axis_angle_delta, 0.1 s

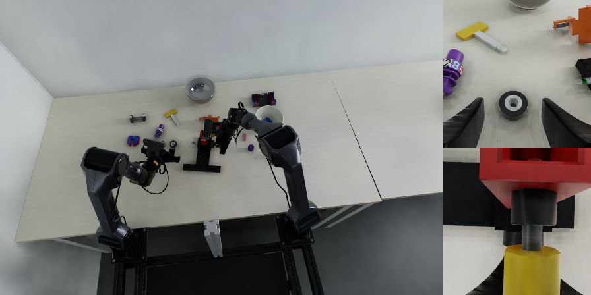R 387 -54 27, 5 33 -94, 99 -16 0, 15. L 381 163 51, 80 -32 -50, -37 -93 0, 52. Camera -156 -33 998, 47 -3 -88, -9 -100 -1

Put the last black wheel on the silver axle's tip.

right position: 0.0 0.0 0.0; rotation: -0.87 0.01 0.49 0.2; gripper: 0.0
left position: 0.9 -0.6 -1.3; rotation: 0.83 0.22 -0.52 0.2; gripper: 5.3
